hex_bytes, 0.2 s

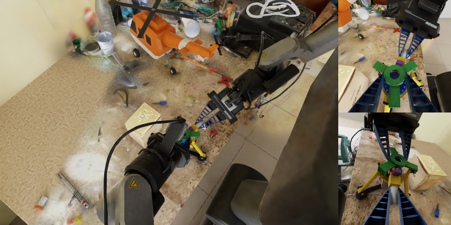R 100 615 295, -76 46 -46, -63 -31 71, 14. L 38 589 241, 46 51 73, 85 0 -53, 40. Camera 733, 0 88 48, 100 0 0

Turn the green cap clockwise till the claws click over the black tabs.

800800800800800800FFF7FF80580276D7F5863FFF
